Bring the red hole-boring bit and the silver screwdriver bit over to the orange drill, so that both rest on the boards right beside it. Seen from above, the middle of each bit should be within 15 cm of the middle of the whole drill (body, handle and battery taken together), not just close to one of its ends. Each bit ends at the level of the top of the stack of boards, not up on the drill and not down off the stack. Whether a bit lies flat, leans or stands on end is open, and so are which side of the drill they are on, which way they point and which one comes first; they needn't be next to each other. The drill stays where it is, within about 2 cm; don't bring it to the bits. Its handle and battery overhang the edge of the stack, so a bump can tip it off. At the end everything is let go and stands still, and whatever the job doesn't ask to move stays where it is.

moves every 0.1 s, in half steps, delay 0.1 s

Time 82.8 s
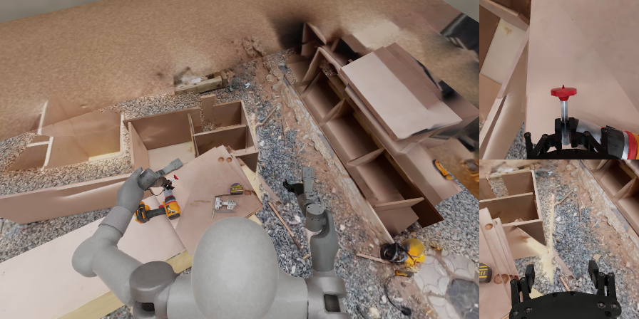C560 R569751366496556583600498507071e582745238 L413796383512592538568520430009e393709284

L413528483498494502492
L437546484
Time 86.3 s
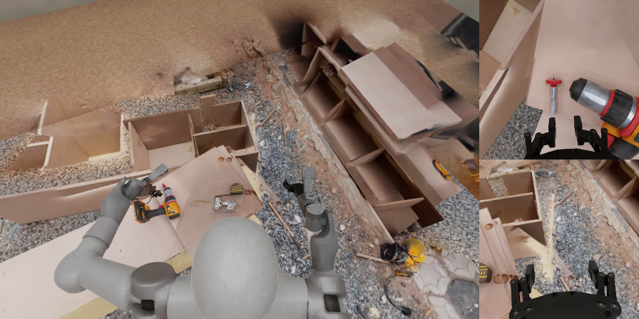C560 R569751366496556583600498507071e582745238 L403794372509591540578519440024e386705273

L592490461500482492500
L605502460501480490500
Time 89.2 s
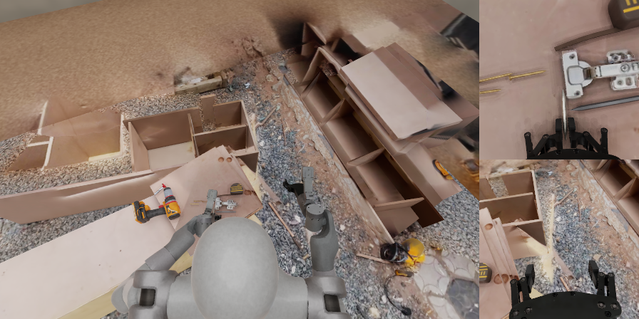C560 R569751366496556583600498507071e582745238 L473817346506588547599500488007e416742260

L500500502500500500495
hold
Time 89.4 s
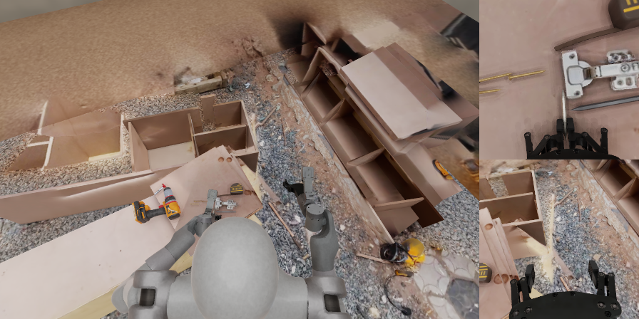C560 R569751366496556583600498507071e582745238 L473817346506588546599500488005e416742260

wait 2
L500488500
L500474500
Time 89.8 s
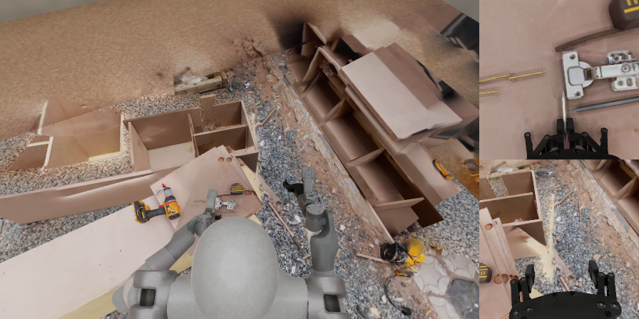C560 R569751366496556583600498507071e582745238 L473817346505588546599500488005e416742260

L494458498
L486450495
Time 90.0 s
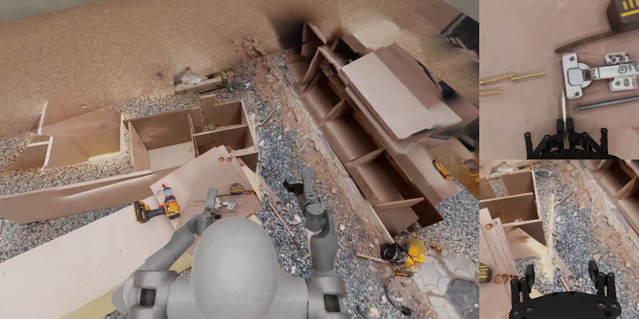C560 R569751366496556583600498507071e582745238 L473814346505588546599501488005e415742259

L488468495
L498488498
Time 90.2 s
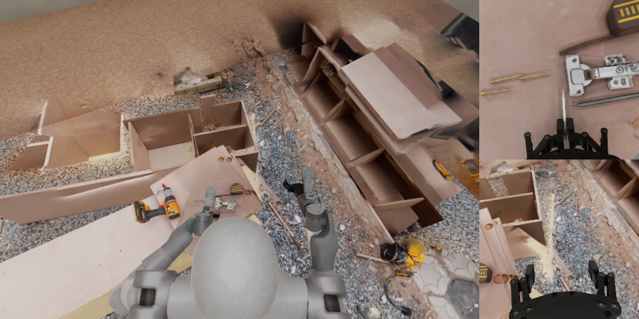C560 R569751366496556583600498507071e582745238 L471810346505588547599501488005e414741259

L500500498
hold
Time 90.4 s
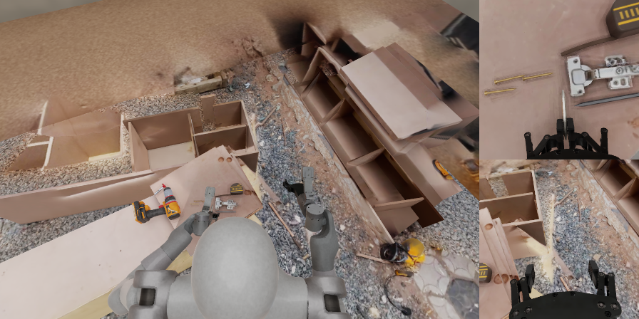C560 R569751366496556583600498507071e582745238 L471809346505588547599501488005e413741258

hold
L481496491
L459496482500502500497
L428494472500504500497
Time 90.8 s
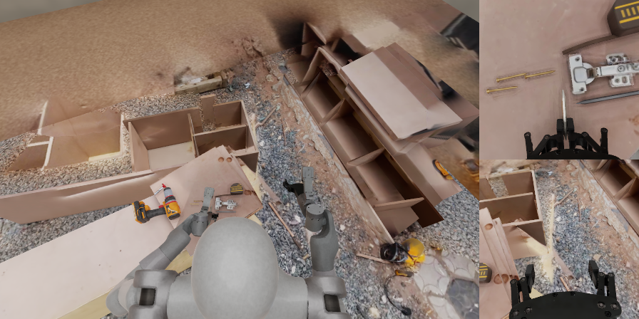C560 R569751366496556583600498507071e582745238 L469809345506588547599500487005e411739257

L410490465500506500497
L398490462500506502497
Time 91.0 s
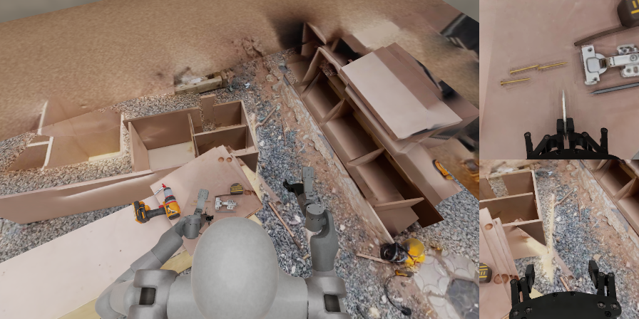C560 R569751366496556583600498507071e582745238 L461808342507588546599500486005e404735254

L400494460500508502497
L408506462500506502497
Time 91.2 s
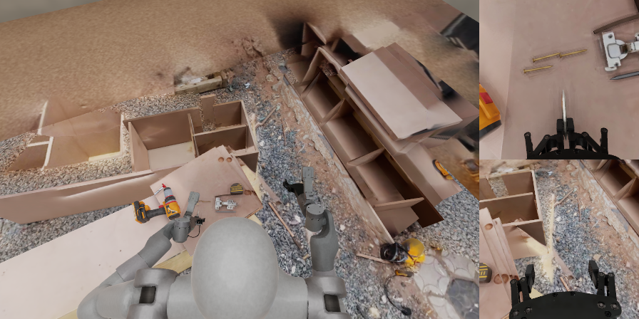C560 R569751366496556583600498507071e582745238 L451807338509588546599499483005e396727251

L414516467500506502497
L432526472
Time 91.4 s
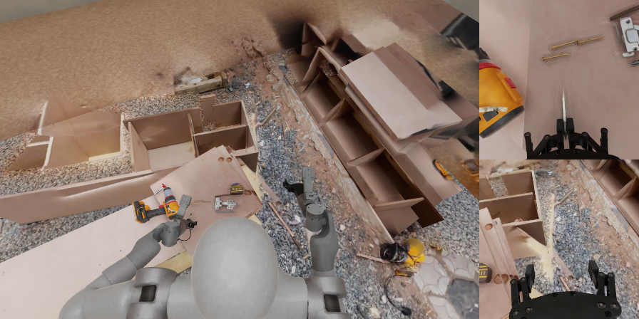C560 R569751366496556583600498507071e582745238 L443807335510588546598499481005e390719248

L437534476
L457536481
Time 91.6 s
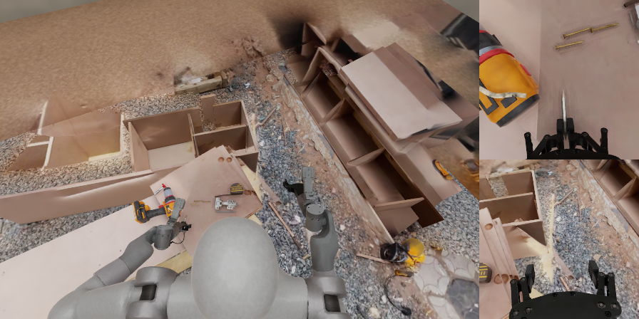C560 R569751366496556583600498507071e582745238 L436810333510588546598499480005e387714247

L463536486
L477528491
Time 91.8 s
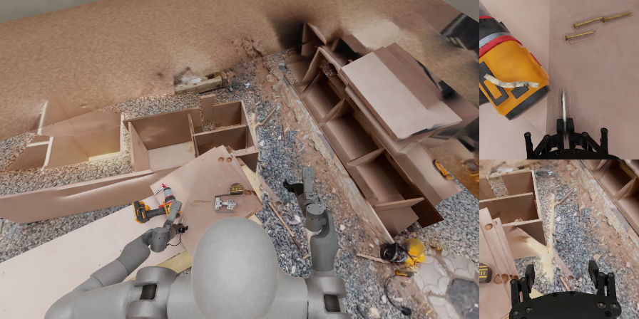C560 R569751366496556583600498507071e582745238 L432813331510588546598500480005e386713246

L483522491
L490514499
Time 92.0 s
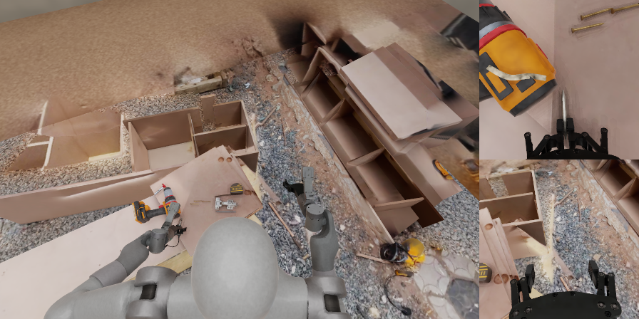C560 R569751366496556583600498507071e582745238 L430816331510588546598500480005e386713246

L494510506
L498504506500502500514
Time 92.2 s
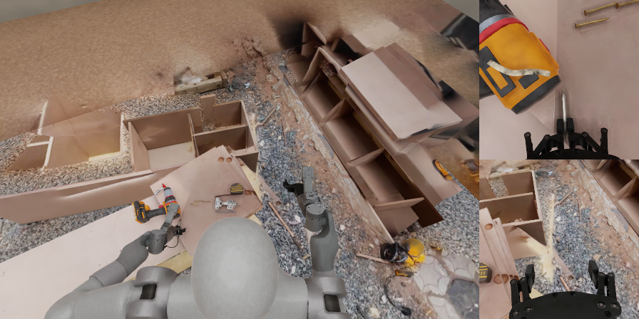C560 R569751366496556583600498507071e582745238 L429817330510588546598500480005e386713246

L500500504500502500507
hold
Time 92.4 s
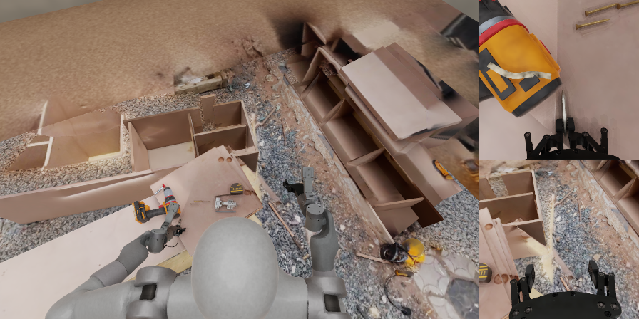C560 R569751366496556583600498507071e582745238 L429818331510588546598500479006e386713246

hold
hold
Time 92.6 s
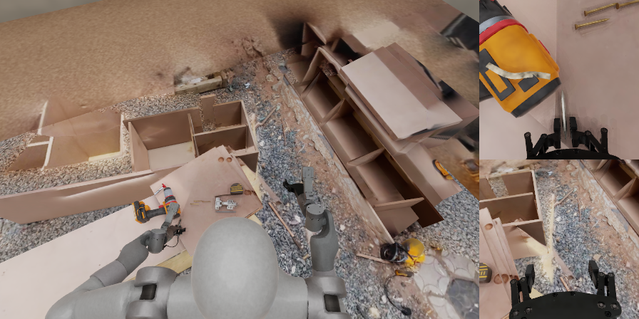C560 R569751366496556583600498507071e582745238 L429818331510588546598500479012e386713246

hold
L498498502500500500510
L498494500500500500510
